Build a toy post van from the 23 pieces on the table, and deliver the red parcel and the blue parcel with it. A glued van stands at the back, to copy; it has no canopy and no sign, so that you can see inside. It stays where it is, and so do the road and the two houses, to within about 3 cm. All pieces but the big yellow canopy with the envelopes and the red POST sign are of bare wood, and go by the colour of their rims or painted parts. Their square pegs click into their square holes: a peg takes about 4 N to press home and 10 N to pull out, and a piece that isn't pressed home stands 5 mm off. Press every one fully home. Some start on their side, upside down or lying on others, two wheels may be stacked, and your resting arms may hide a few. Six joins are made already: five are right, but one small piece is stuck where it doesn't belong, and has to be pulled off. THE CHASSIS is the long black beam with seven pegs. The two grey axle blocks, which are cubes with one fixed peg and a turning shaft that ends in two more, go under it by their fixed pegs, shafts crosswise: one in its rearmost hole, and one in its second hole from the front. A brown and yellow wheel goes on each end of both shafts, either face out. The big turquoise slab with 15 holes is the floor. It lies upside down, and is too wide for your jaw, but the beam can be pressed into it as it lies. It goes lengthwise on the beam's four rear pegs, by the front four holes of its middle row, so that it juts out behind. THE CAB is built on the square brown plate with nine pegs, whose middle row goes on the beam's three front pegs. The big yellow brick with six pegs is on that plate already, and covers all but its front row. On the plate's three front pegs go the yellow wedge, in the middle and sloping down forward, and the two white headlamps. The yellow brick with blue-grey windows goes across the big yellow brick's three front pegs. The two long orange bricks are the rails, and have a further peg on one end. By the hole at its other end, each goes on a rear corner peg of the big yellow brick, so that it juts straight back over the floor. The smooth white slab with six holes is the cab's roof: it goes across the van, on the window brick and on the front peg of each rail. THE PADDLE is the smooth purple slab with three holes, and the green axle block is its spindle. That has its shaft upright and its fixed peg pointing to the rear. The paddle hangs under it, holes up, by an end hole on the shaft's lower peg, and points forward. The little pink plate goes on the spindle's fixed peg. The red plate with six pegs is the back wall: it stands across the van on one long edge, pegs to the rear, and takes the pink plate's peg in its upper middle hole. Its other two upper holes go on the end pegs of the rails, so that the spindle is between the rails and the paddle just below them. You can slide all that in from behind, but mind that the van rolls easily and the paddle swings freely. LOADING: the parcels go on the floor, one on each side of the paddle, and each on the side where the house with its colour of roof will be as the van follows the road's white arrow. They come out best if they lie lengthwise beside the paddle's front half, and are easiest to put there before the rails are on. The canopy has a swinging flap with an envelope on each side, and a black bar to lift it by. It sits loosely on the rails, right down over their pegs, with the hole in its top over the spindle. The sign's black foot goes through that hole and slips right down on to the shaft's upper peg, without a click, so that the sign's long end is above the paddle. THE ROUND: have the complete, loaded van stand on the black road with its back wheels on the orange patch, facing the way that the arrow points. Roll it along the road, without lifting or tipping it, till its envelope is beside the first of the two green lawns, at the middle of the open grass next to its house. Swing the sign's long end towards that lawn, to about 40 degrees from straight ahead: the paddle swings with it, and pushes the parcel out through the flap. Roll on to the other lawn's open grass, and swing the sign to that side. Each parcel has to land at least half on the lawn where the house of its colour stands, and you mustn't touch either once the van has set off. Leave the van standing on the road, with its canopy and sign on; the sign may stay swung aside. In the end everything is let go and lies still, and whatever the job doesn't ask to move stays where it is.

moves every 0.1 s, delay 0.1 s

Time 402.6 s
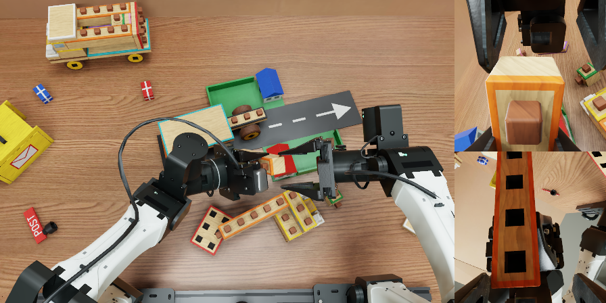C570 R530669302406534504511542410061 L523679308589535529511544411031

R521492505508498500500 L494473486485497505490
R517494505510497500500 L503457488484496505490
R518498507515494494500 L508455488481492508490
R521503508519492488500 L510463485478490512490
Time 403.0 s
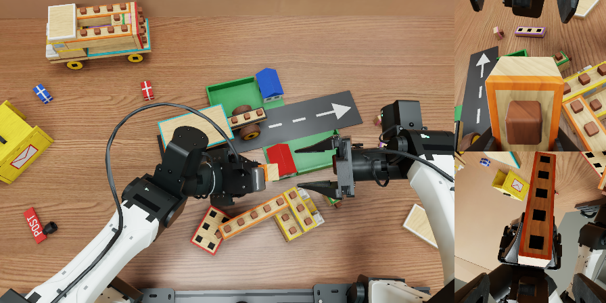C570 R537666302406535504512543410061 L521675301583552519509522403031

R527511512529488477500 L510475482476486519490
R532519513535484468500 L511484482475484523490
R536524514537481461500 L511501482476481529490
R539528514536480457500 L510512482478479534490
